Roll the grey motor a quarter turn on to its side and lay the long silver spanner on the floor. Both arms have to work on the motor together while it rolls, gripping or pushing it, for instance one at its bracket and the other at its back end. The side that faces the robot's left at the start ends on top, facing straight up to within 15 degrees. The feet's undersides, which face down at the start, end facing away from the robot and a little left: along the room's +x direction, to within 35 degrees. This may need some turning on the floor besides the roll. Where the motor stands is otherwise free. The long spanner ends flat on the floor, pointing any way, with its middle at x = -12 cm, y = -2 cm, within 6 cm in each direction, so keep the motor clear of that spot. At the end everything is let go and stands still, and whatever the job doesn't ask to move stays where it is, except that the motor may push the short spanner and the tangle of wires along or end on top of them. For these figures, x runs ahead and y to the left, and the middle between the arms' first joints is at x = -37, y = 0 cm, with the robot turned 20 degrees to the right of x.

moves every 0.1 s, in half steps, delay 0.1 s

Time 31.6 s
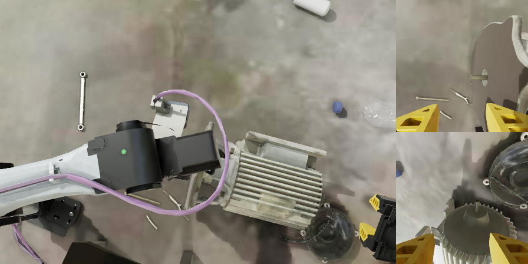C580 R588671237491592537474533410044 L486661268510597521599493484037

R489500493 L432510537486496515500
R492500494 L436506530489496512500
R492500496 L430516523490498514505
R493500498 L425524521489498512505
R496498499 L416528526489498510500
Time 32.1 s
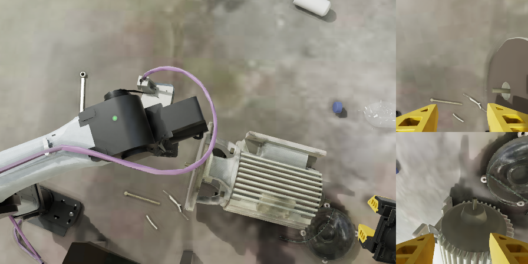C580 R587671237489593536474532409044 L478664276501599515599501488040

L430514525491498503500
L437512525494498496500
L441518526497500491500
L434528530499500490500
L451518529500500487500
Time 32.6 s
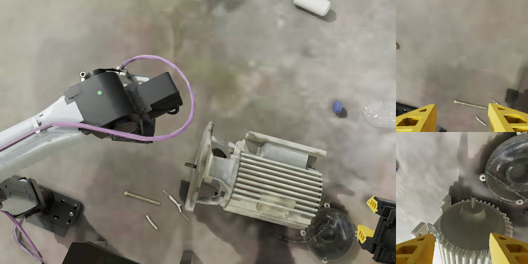C580 R587670237488593536474532409044 L463671282492599507599509492041

L456520532501500485500
L454524532501500485500
L442532534502500487500
L455522530504500486500
L458522531504500486500
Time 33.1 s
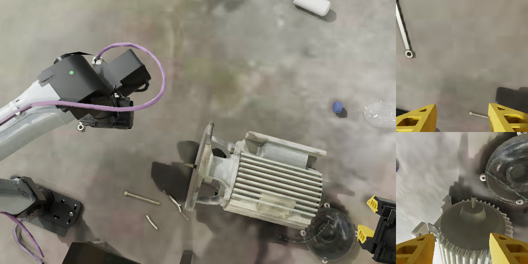C580 R587670237488593536474532409044 L451678289492600504600508496041

L454526534504500486500
L442534536502500487500
L453526530504500488500
L457524529504502488500
L456526532506502487500
